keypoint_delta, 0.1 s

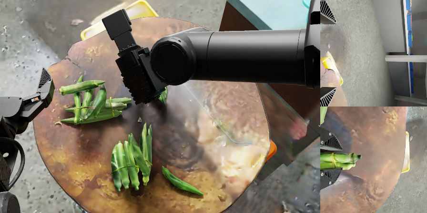R -23 766 423, 2 88 48, 90 -22 37, 34. L -291 663 379, -3 29 96, 100 0 3, 108. Camera 957, 0 92 40, 100 0 0

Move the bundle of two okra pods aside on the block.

R501511501506499505494501500
